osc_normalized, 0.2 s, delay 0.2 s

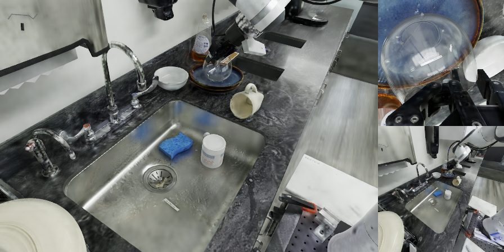R 662 -340 121, 55 22 -81, 17 91 37, 29. Camera 202 447 554, 43 -62 -65, -79 -60 5

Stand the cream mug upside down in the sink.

[-0.003, -0.004, 0.014, 0.000, 0.000, 0.000, 0.37]
